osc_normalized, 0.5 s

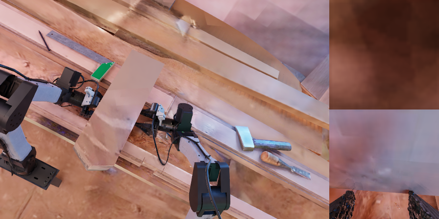R 332 38 114, -18 96 -22, 98 16 -10, 55. L 314 170 72, 22 -93 -29, -97 -21 -9, 57. Camera -1 -4 932, 46 -4 -89, 41 -88 25

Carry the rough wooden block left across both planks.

[-0.117, -0.162, -0.003, 0.000, 0.025, -0.018, -0.20, 0.095, 0.205, -0.067, 0.068, -0.047, 0.130, -0.21]
